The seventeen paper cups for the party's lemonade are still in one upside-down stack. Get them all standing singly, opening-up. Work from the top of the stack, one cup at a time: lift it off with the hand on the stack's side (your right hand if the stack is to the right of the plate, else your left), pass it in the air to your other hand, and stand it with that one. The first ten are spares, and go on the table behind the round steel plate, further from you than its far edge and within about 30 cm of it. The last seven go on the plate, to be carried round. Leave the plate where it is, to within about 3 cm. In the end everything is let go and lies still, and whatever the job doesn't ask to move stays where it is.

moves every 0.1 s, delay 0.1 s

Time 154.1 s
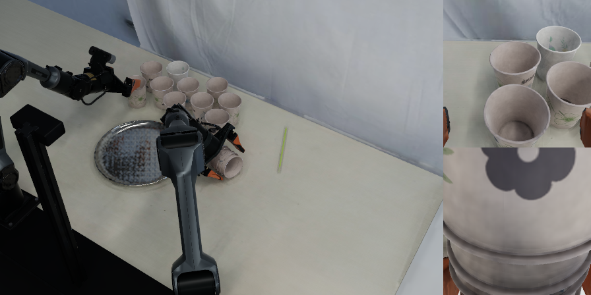C546 R506796513560580506560450563092 L428770578549545574583500445096

hold
hold
hold
hold
hold
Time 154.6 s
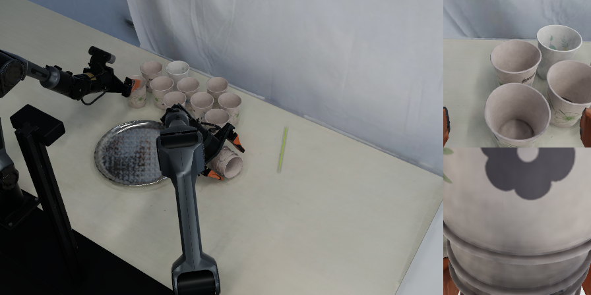C546 R506796513560580506560450563092 L428771578549546574584499445096

R501501499499500500492
R501501498499500500492
R501501497499500500490
R501501496499500500493
R501501497500500500484
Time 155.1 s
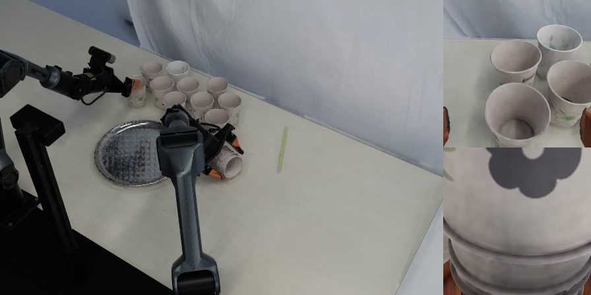C546 R506796513560580506560451563080 L428771578549546574584499445096

R501499499500500500487
R500498501501500501494
R500498501
R500498501
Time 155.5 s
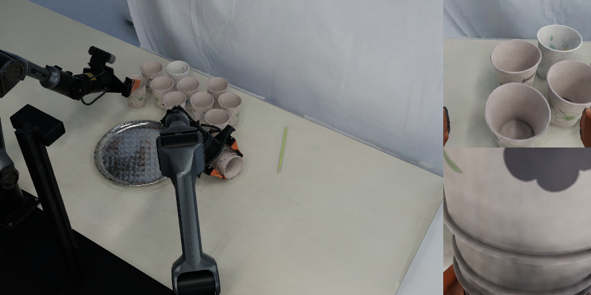C546 R507796512560580505560451564070 L428771578549546574584499445096

R500498501
R500498501502499501506
R500499500502498502500
R499500499504496505500
R499500499506495506500
R499500498509493509500
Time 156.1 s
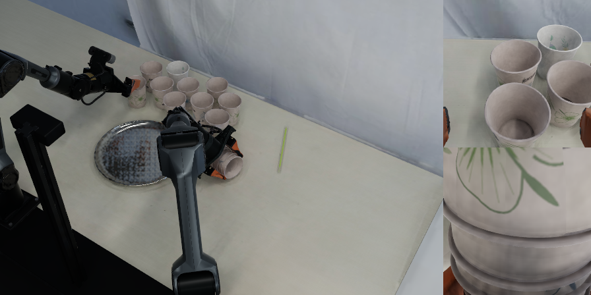C546 R507796511558581508560451564070 L428771578549546574584499445096

R498500498512492511500
R499499499514492513500
R499499501516493514500
R500498502516495514500
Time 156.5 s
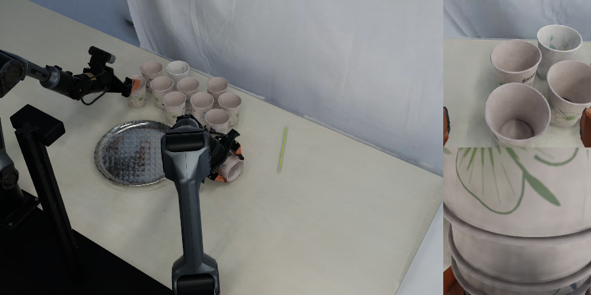C546 R507796509546586522560451563070 L428771578549546574584499445096

R499498503516496514500
R500498503515497512500
R500498504514499511500
R500498504510500509500
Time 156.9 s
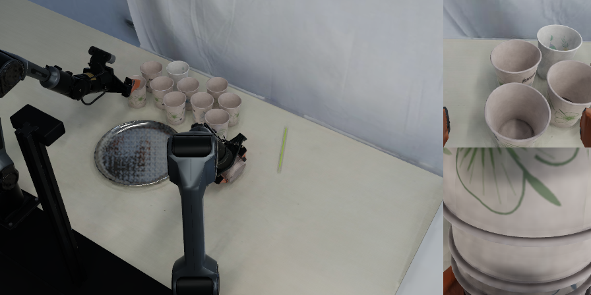C546 R508796508533587537565450558070 L428771578549546574584499445096

R499498505508500506500
R498498504505500504500
R498498503503500502500
R498498502
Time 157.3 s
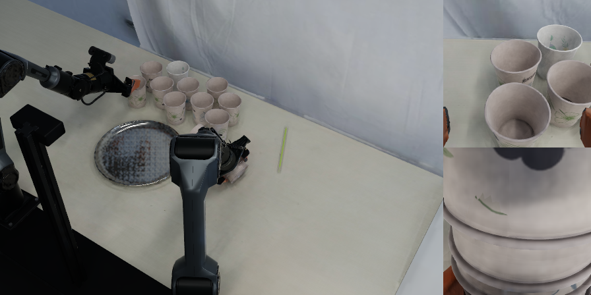C546 R509796509528586543568451554070 L428771578549546574584499445096

R498499502
R499499502
R499499502
hold
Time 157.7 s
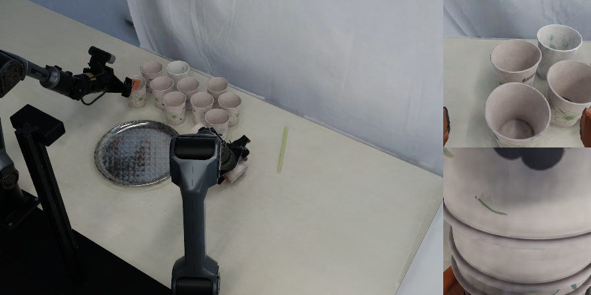C546 R508796509527585544569450553070 L428771578549546574584499445096

hold
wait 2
R500500500501500501500
R501500500502500502500
R502499501505502506500
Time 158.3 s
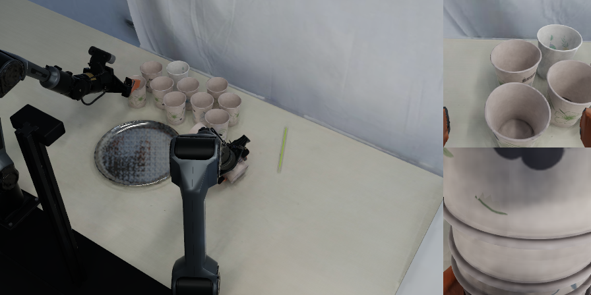C546 R508796510527585545569450553070 L428771578549546574584499445096

R503499502508503508500
R504500503511505511500
R504500505513506513500
R504500507514506515500
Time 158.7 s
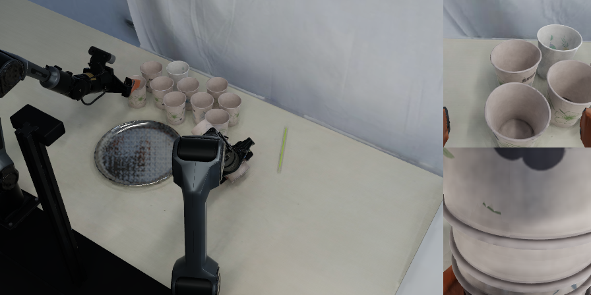C546 R509795510521583552575452545070 L428771578549546574584499445096

R503501507514507515500
R504503509514507515500
R505504511514508515500
R506506513514509515500
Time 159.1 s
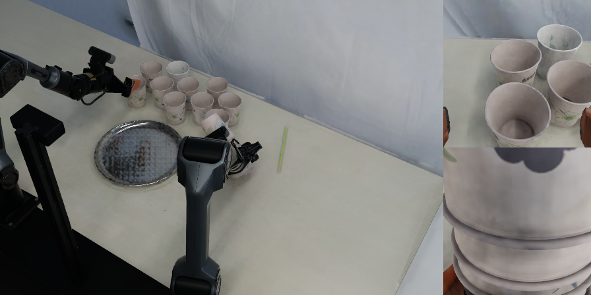C546 R511794513513575565585458532070 L428771578549546574584499445096

R507507514514509514500
R508510514513509514500
R509512513513509513500
R509508514514510513500
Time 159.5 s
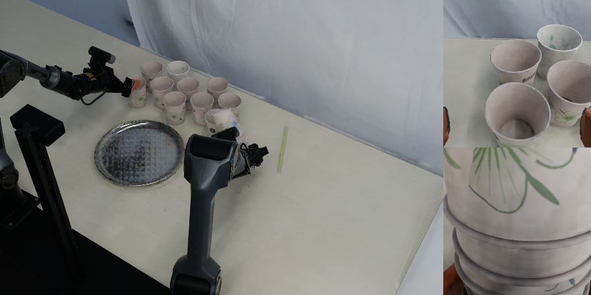C546 R513795518509565575593468517070 L428771578549546574584499445096

R509507514515511513500
R509505514515512512500
R509505512515512512500
R509506511515512511500
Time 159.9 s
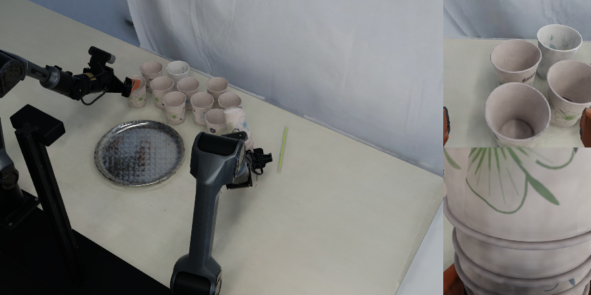C546 R516797522510554584598480502070 L428771578549546574584499445096

R508506509514511510500
R506505506510508506500
R503506505509507505500
R502507505509508505500
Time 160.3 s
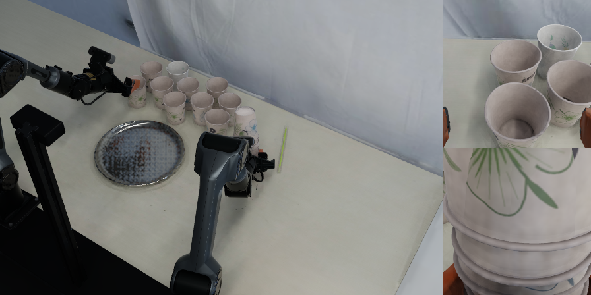C546 R519798525515542590599490488070 L428771578549546574584499445096

R502508505509508505500
R502508504508508504500
R502508504506506503500
R502508503505505502500
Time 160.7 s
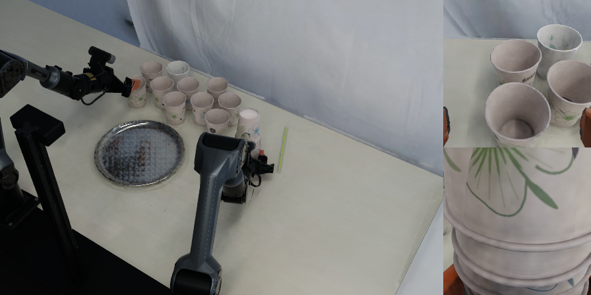C546 R519798527520534592598496480070 L428771578549546574584499445096

R501507503503504502500
R501507502502503501500
R500507502
R500507501
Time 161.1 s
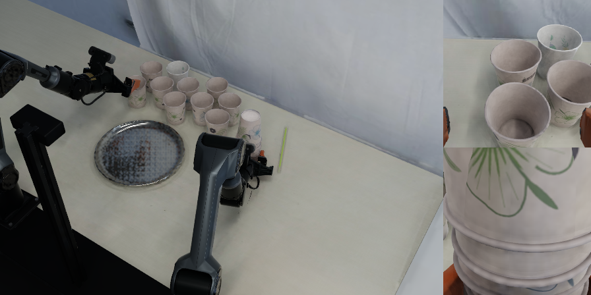C546 R519798527523529593597499476070 L428771578549546574584499445096

R500507501
R500507501
R500506501
R500506500
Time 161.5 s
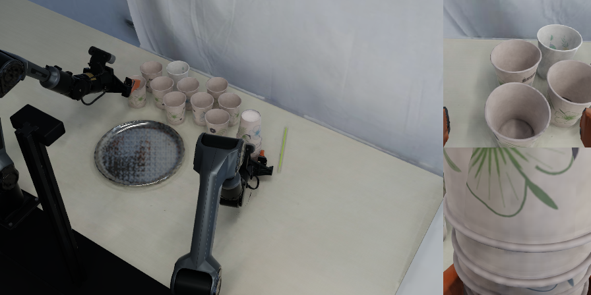C546 R520798528524528593597500475070 L428771578549546574584499445096

R499506499
R499506499
R499505498
R500505498
R500505498
R500504498
R499504498
R499504499
R500504499
R500504499
R500503499
R500503499
R500503499
R500503499
R500502499
R500502499
hold
R500502499
R500503499
R500503499500500500514
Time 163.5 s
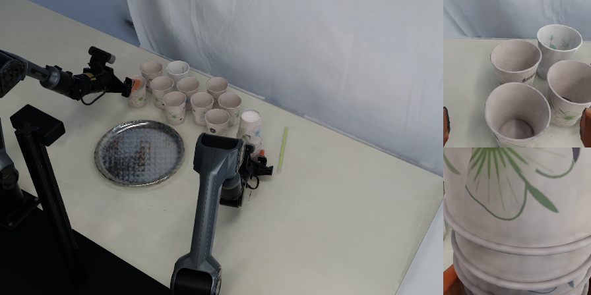C546 R520799528524527593597500475070 L428771578549546574584499445096

R500503500500500500508
R500497501
R499493502
R499493502
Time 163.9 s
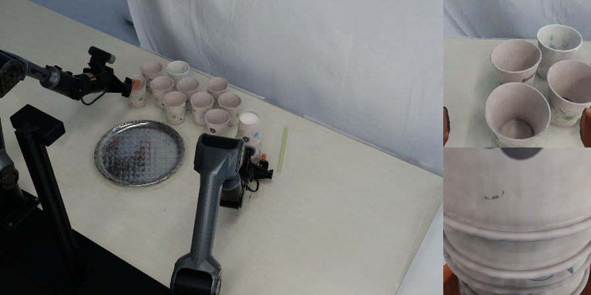C546 R520802527525531592597501474079 L428771578549546574584499445096

R499493502
R500493502
R500493502502499499516
R500494502502499499516
R500494502501499499508
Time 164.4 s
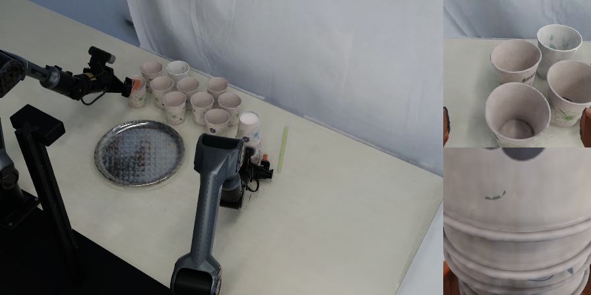C546 R520802527525530592597500474090 L428771578549546574584499445096

R499495502
R499495502
R500495501
R499494497
R498494492
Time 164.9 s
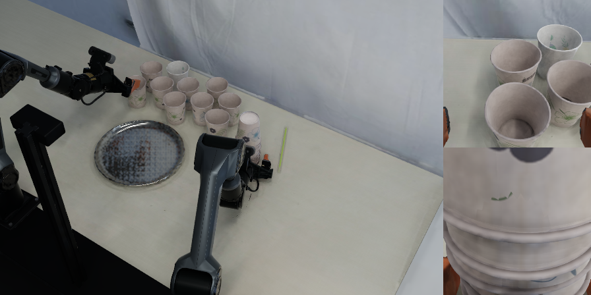C546 R520801527524530592597499475093 L428771578549546574584499445096

R496490481
R495486473
R494476472503502501500
R495466475505502500500
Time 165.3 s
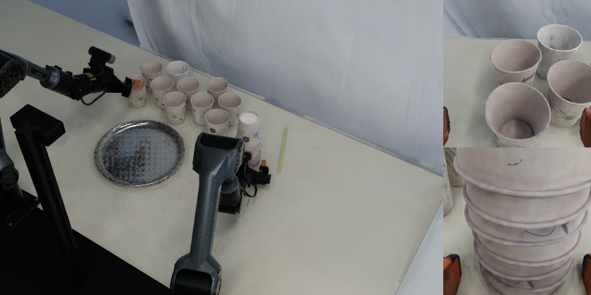C546 R517801520523534591597499476093 L428771578549546574584499445096

R497452482506503500500
R497444487506503500500
R498439490504504501500
R498440489503504501500
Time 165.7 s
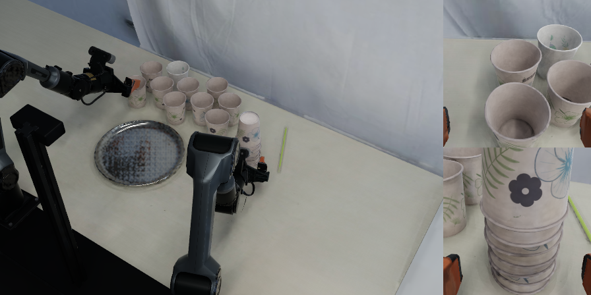C546 R515787514524530592597498475093 L428771578549546574584499445096

R498445489502504501500
R498449489502504501500
R499458491502504502500
R499464492502504502500
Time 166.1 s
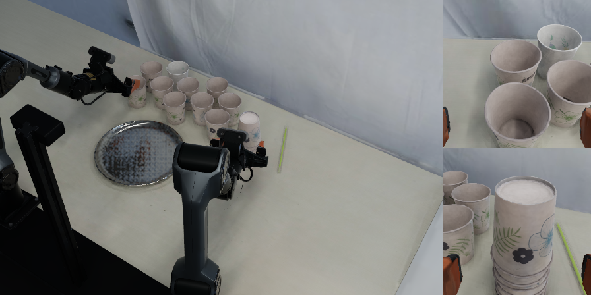C546 R514770511527529592596497473093 L428771578549546574584499445096

R500474494502503502500
R501480497502503502500
R501486499502502502500
R502489501503502502500
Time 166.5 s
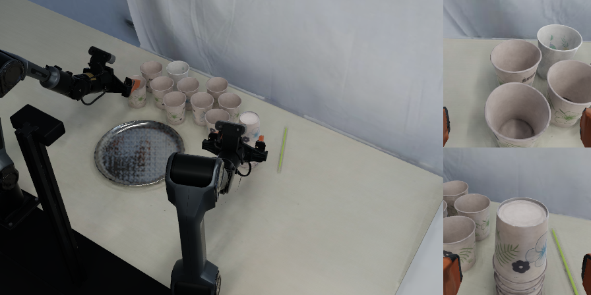C546 R514764508528531591596497471093 L428771578549546574584499445096

R502489502504502502500
R502489502504502502500
R502489503504502502500
R502489503504502501500
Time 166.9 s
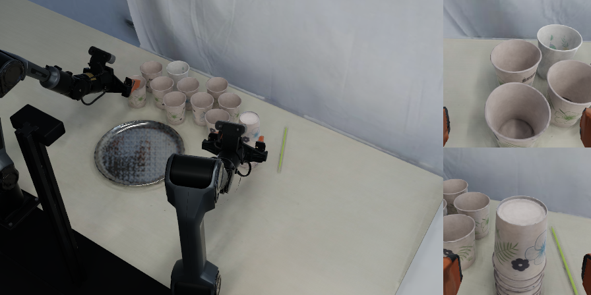C546 R514764508528531591596497471094 L428771578549546574584499445096

R501490503504501501500
R501492502503501501500
R501494501
R501496501
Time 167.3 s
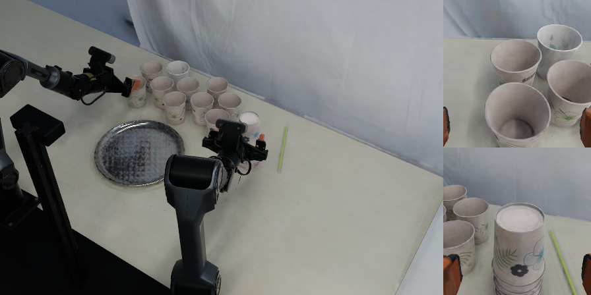C546 R514762509529530591595499470094 L428771578549546574584499445096

R500498501
hold
hold
hold
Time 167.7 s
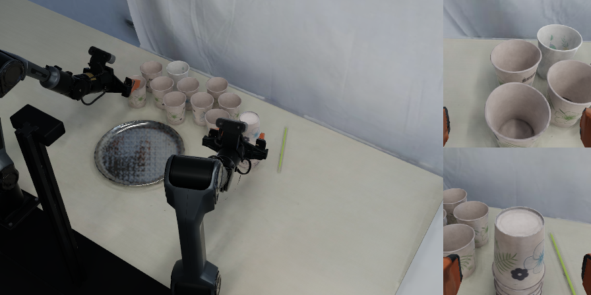C546 R514761509529529591595499469094 L428771578549546574584499445096

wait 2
R500499500
R500499501
R502498508
R503498514
R507504525
R510512533497499500500
